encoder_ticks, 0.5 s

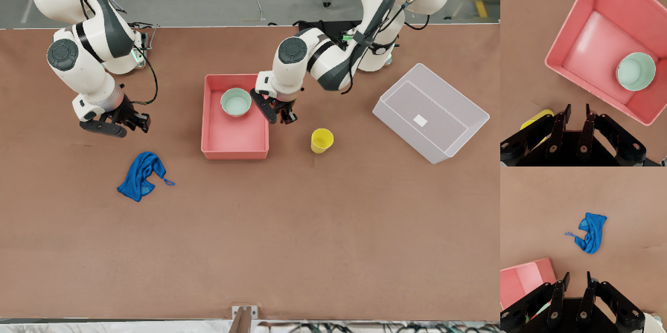R joints 26 -12 -3 -144 6 135 33, 409 -329 212, 2 8 -100, -24 -97 -8, 42. L joints -31 8 -20 -134 2 141 6, 331 133 134, -3 -1 -100, -85 -53 3, 37. Camera 834 43 1081, -32 -2 -95, 0 100 -2
2345,1908,2011,405,2115,3584,2423,42,1699,2138,1824,521,2070,3649,2122,37

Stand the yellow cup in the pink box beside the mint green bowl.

2345,1908,2011,405,2115,3584,2423,42,1740,2044,1868,395,2153,3704,2143,36
